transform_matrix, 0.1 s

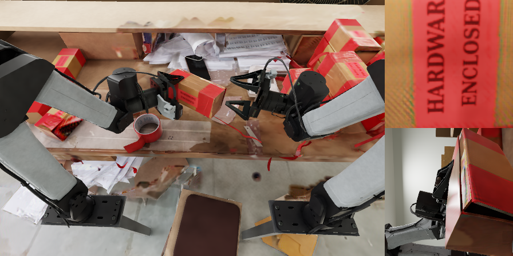R 302 -99 170, 30 95 0, 3 0 -100, 97. L 356 63 127, 59 -78 -21, -22 10 -97, 78. Camera -82 1 553, 56 3 -83, 3 -100 -1
right matrix: 0.954 0.030 0.298 0.302 -0.298 -0.005 0.955 -0.099 0.030 -1.000 0.004 0.170; gripper: 0.097
left matrix: -0.775 -0.216 0.594 0.356 -0.622 0.099 -0.777 0.063 0.109 -0.971 -0.211 0.127; gripper: 0.078

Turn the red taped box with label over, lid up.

right matrix: 0.951 -0.019 0.307 0.307 -0.307 0.000 0.952 -0.089 -0.019 -1.000 -0.006 0.166; gripper: 0.098
left matrix: -0.792 -0.043 0.609 0.360 -0.610 0.018 -0.792 0.064 0.023 -0.999 -0.041 0.163; gripper: 0.038
